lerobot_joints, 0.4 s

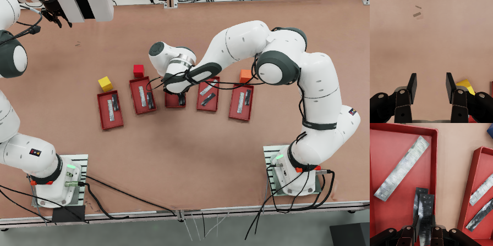R joints 38 40 21 -98 -24 119 71, 357 -37 38, -4 -26 -97, -1 -97 26, 21. L joints -16 17 15 -101 -5 118 1, 634 482 250, 0 0 -100, -2 -100 0, 45. Camera -308 -25 1214, 40 -2 -92, -5 -100 0
{"right_j1.pos": 37.6, "right_j2.pos": 39.9, "right_j3.pos": 21.1, "right_j4.pos": -97.9, "right_j5.pos": -23.5, "right_j6.pos": 119.2, "right_j7.pos": 70.7, "right_grip.pos": 24, "left_j1.pos": -16.2, "left_j2.pos": 17.5, "left_j3.pos": 14.8, "left_j4.pos": -101.3, "left_j5.pos": -5.2, "left_j6.pos": 117.8, "left_j7.pos": 0.7, "left_grip.pos": 51}

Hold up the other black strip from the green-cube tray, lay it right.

{"right_j1.pos": 39.4, "right_j2.pos": 42.0, "right_j3.pos": 19.6, "right_j4.pos": -96.3, "right_j5.pos": -25.4, "right_j6.pos": 119.5, "right_j7.pos": 73.0, "right_grip.pos": 0, "left_j1.pos": -16.2, "left_j2.pos": 17.5, "left_j3.pos": 14.8, "left_j4.pos": -101.3, "left_j5.pos": -5.2, "left_j6.pos": 117.8, "left_j7.pos": 0.7, "left_grip.pos": 51}
